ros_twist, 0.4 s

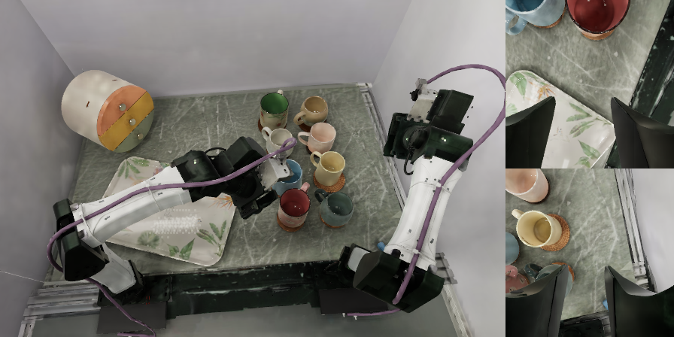R 256 -422 284, 68 -16 -72, -24 -97 -1, 39. L 172 -53 213, 18 -54 -82, -96 -29 -2, 60. Camera -140 -40 909, 50 -2 -87, -7 -100 -2

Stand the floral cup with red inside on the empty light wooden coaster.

right_twist: {linear: {x: 0.000, y: 0.000, z: 0.000}, angular: {x: 0.00, y: 0.00, z: 0.00}}
right_gripper: {position: 0.039}
left_twist: {linear: {x: 0.025, y: 0.117, z: 0.019}, angular: {x: -0.10, y: -0.03, z: 0.25}}
left_gripper: {position: 0.079}
